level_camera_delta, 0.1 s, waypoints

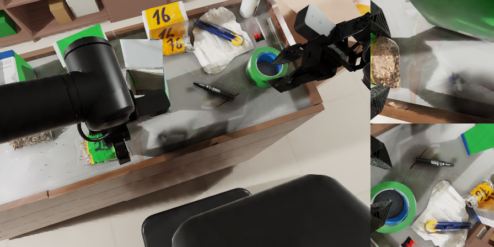R 225 659 322, -47 87 16, 33 1 94, 51. L -181 738 155, -14 99 -6, 39 0 -92, 74. Camera 745, 0 96 27, 100 0 0

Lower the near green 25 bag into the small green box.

R500500500500500500499 L498490500504500486476
